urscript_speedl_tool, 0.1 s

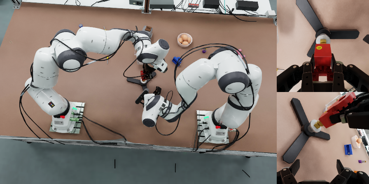R 123 1186 461, 15 62 77, 55 -70 45, 88. L 56 1135 561, -25 97 -6, 23 0 -97, 36. Camera 1276, 1 93 36, 100 -1 0

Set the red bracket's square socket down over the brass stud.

speedl(in_tool([0.000, 0.000, 0.000, 0.00, 0.00, 0.00]), a=5) # right
rq_move(1) # right
speedl(in_tool([0.000, 0.000, 0.000, 0.00, 0.00, 0.00]), a=5) # left
rq_move(254) # left
